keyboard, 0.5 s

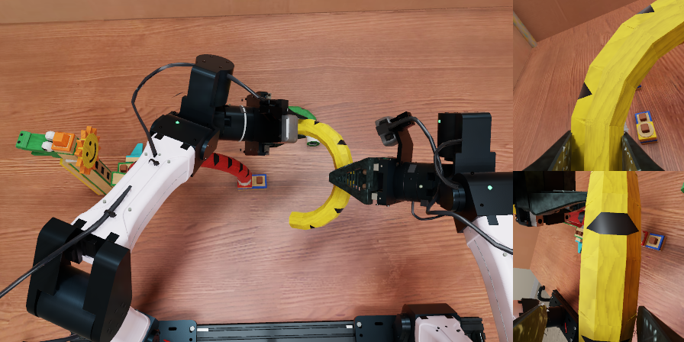R 131 653 225, -81 53 26, 59 75 30, 55. L 65 676 322, 93 36 10, -4 36 -93, 28. Camera 908, -1 94 34, 100 1 0

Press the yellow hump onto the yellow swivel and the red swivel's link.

R> a3 f3 w3 x1 L> x28
